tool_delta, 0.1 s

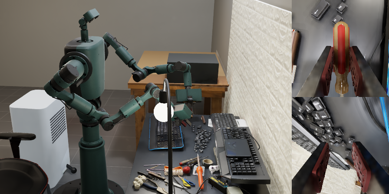R 223 764 1662, 61 74 29, -73 38 56, 23. L 265 779 1855, 5 87 -49, -100 1 -10, 15. Camera 839, 0 34 94, 100 0 0

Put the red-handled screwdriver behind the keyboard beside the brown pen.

R498500500500500500499 L484476514502500496485
